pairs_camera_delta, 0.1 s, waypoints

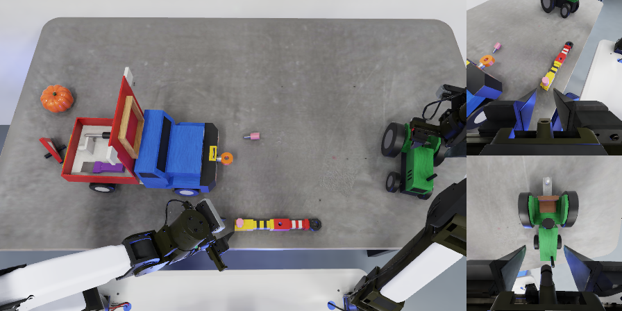R 459 -13 765, -3 43 90, 96 25 -9, 74. L -18 167 763, 60 -4 80, 51 79 -34, 34. Camera 835, 1 -41 -91

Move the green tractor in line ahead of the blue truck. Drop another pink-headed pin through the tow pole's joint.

R: position x=+8 y=-5 z=+2 rotation rx=+0.6 ry=-0.6 rz=-1.9 grip=-1 | L: position x=+0 y=+0 z=-1 rotation rx=-0.1 ry=+0.2 rz=-0.2 grip=-1
